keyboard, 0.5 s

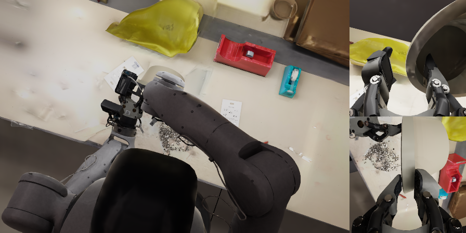R -38 1154 215, -6 97 22, 39 -18 90, 19. L -111 1257 264, 30 -27 92, 88 -29 -37, 44. Camera 1454, 0 99 12, 100 0 0

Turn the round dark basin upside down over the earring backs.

R> d10 f9 s7 i3 q3 x19 L> a39 f3 s21
